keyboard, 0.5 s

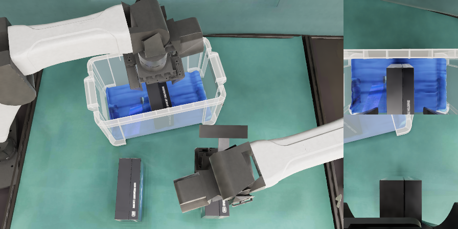R 94 710 111, -2 94 34, 100 2 -1, 50. L -37 665 351, -5 94 34, 98 -2 22, 74. Camera 806, 0 93 38, 100 0 0

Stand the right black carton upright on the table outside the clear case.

R> r1 x10
